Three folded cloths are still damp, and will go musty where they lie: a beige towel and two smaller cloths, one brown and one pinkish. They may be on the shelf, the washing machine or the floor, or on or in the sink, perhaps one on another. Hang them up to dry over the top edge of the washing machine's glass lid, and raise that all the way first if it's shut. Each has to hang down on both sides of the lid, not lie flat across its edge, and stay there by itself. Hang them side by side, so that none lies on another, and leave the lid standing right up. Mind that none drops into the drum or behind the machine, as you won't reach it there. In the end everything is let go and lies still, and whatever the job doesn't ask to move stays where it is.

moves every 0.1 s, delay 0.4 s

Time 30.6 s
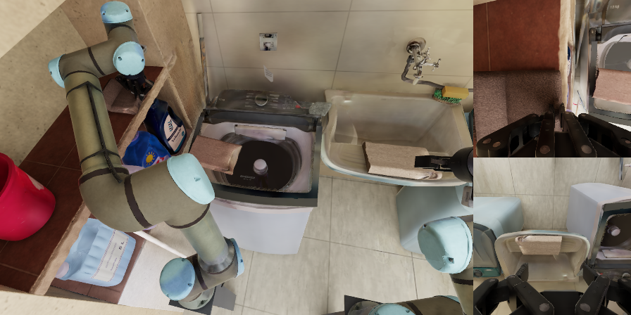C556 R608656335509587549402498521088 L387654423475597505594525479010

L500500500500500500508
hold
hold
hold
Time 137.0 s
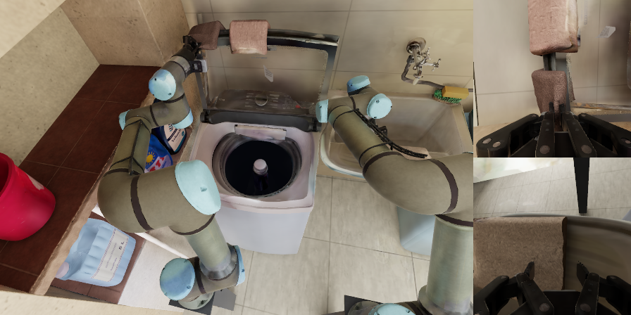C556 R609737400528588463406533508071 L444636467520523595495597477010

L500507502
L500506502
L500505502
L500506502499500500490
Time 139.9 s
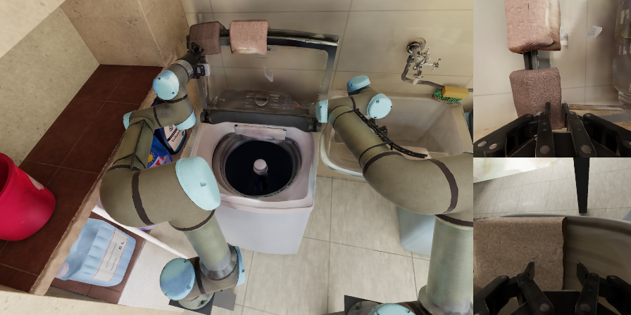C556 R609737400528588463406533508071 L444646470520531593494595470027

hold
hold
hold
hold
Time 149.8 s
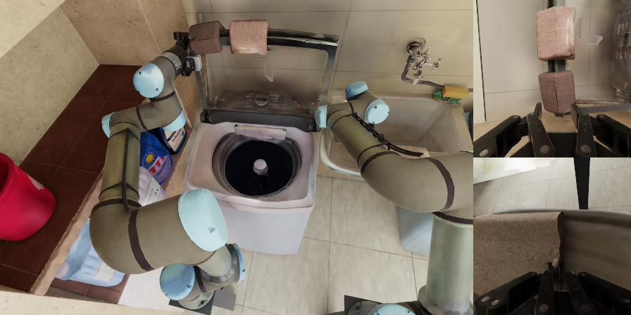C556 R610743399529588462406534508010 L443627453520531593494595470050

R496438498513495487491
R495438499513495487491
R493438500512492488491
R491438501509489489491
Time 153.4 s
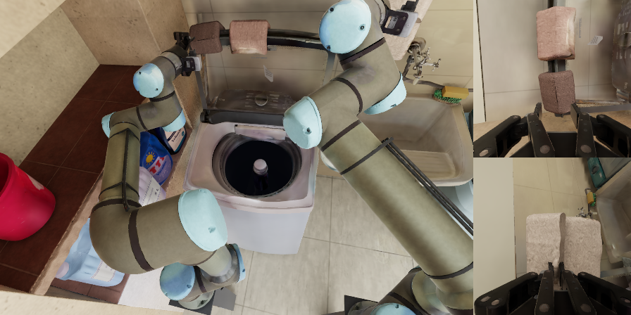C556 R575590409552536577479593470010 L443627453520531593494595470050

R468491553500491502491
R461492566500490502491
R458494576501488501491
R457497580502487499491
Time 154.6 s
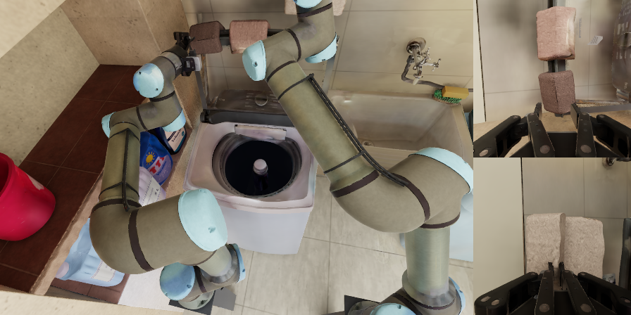C556 R546586463525530592491595472010 L442627453520531593494595470050

hold
hold
hold
hold
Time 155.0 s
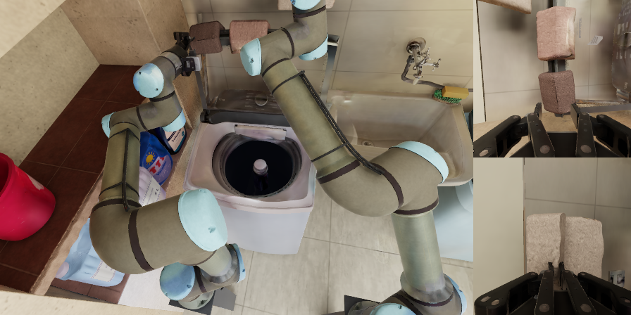C556 R543588472520526594494597475010 L442627453520531593494595470050

R499504500
R496513499
R494524497
R493534492
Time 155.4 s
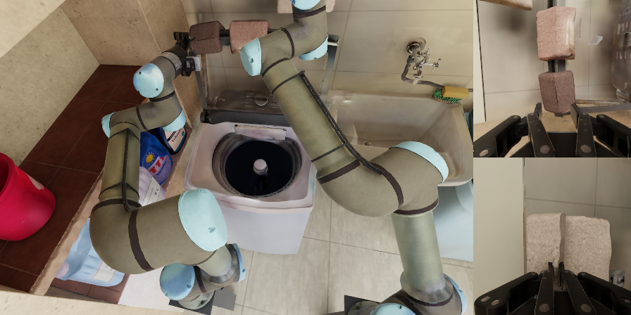C556 R543588472520526594494597475010 L442627453520531593494595470050

R494543488
R495549483
R497550479
R500546477
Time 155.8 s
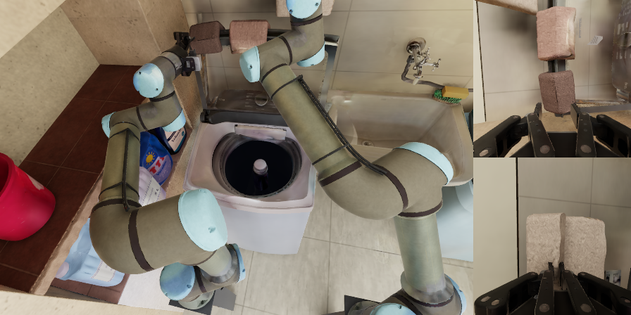C556 R541595472520526594494596474010 L442627453520531593494595470050

R502537478
R502523484
R501509492
R500500498
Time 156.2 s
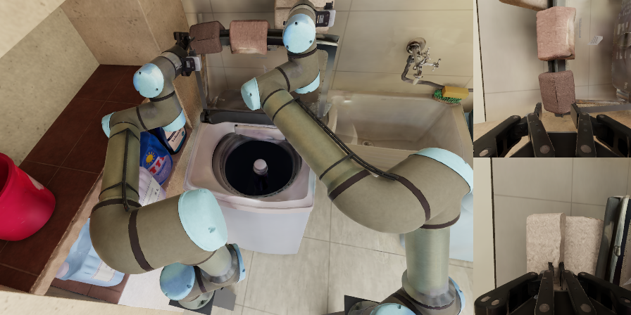C556 R539613466520526594494596474010 L442627453520531593494595470050

R500498499
R500498499
R500498499
R500498499
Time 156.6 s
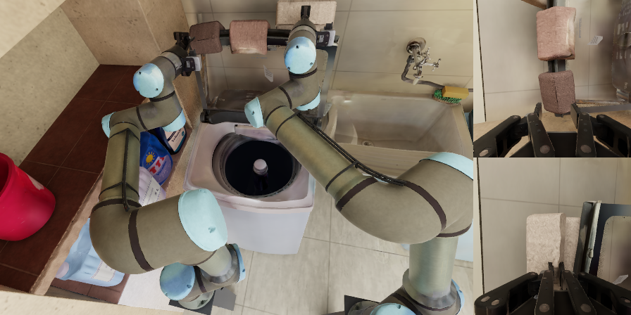C556 R540622461520526594494596474010 L442627453520531593494595470050

R500498499
hold
hold
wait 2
R499503495501500500491
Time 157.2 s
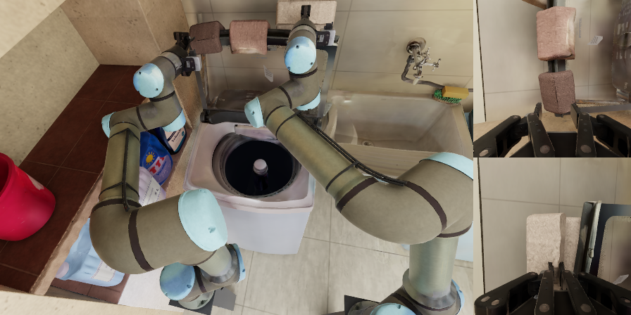C556 R540621461520526594494597474010 L442627453520531593494595470050

R498505490503500499491
R497507486504500499491
R497507486504500499491
R497508486503500499491
R497508486504500499491
R497507488503500499491
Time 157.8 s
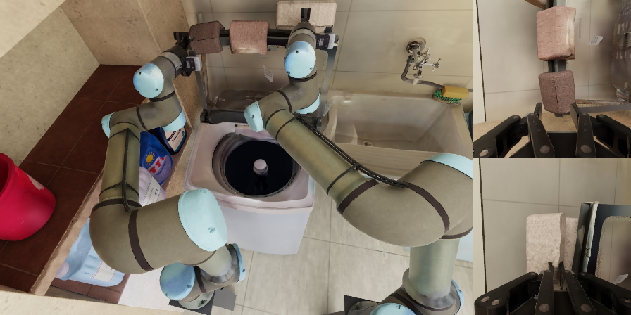C556 R540622459520524595495597477010 L442627453520531593494595470050

R497509490503500499491
R498511491503500499491
R498513491503500499491
R498513491503500499491
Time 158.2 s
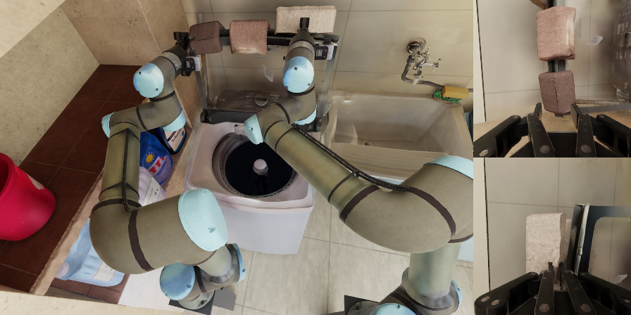C556 R539625454521519596496598481010 L442627453520531593494595470050

R498513491503500499491
R498514491504500499491
R498511494
R498513497502500499491
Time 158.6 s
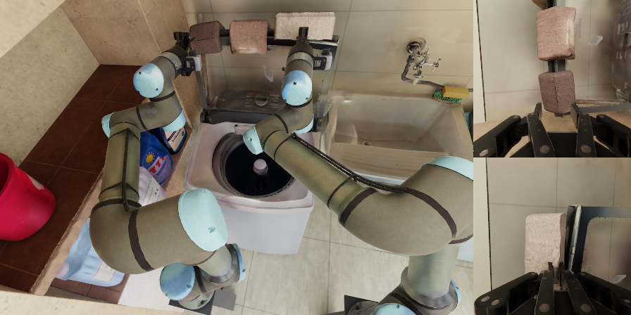C556 R538629450521515597497599485010 L442627453520531593494595470050

R499515499502500499491
R499519499
R499519499503500499491
R499520499
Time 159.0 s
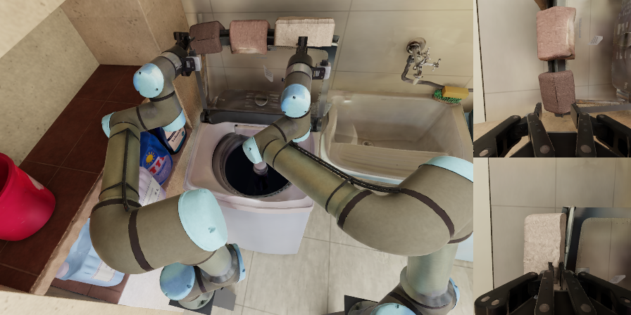C556 R537632447521511597497599490010 L442627453520531593494595470050

R499520499503500499491
R499515500
R499515502502500499491
R500516504502500499491
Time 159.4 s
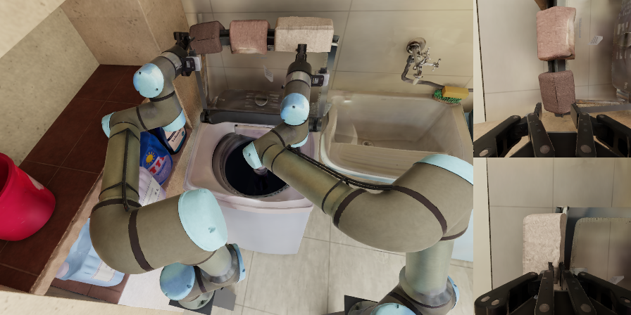C556 R537638446521507597498600493010 L442627453520531593494595470050

R501519506503500499491
R502518506503500499491
R501518506503500499491
R501518506503500499491
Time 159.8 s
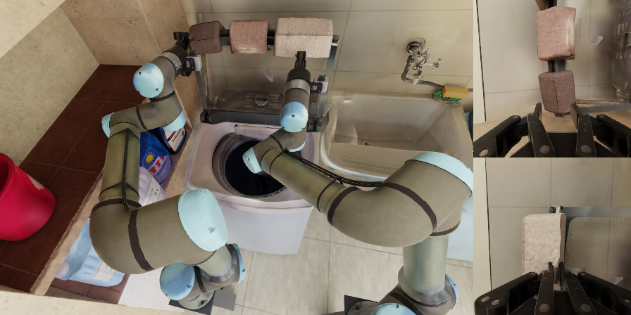C556 R537643446521504598499600496010 L442627453520531593494595470050

R501516506
R501510504
R501505502
R500502501500500499540
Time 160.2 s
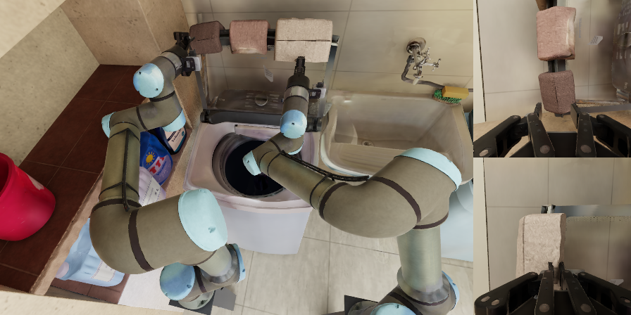C556 R537648448521500598499600500010 L442627453520531593494595470050

R500502501500500499540
R500503501500500499540
R500503501500500500530
R500502501500500500517
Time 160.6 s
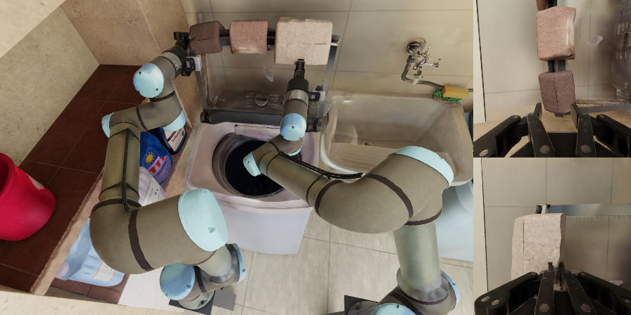C556 R537651449521498598500600502010 L442627453520531593494595470050

hold
hold
hold
hold
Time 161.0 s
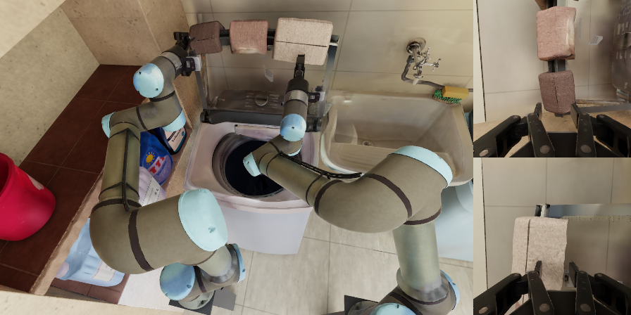C556 R537652449521498598500600502049 L442627453520531593494595470050

hold
hold
hold
hold
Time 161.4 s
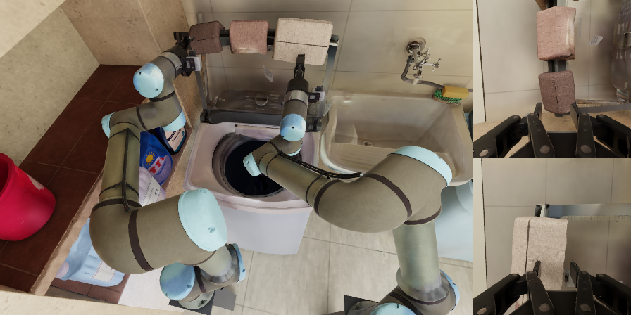C556 R537652449521498598500600502051 L442627453520531593494595470050

R498488489
R496476478
R493467469
R493467470
R493467470
R494467470
R496479480
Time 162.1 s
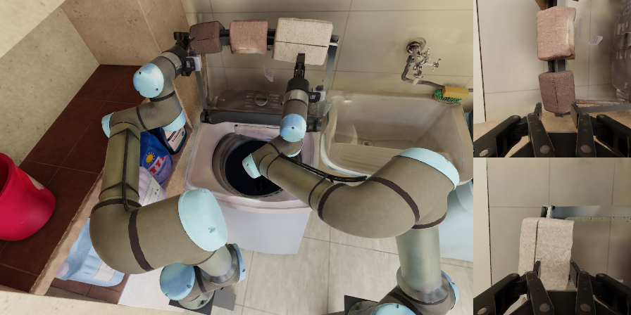C556 R537647445521498598500600502051 L442627453520531593494595470050

R498491491
hold
hold
hold
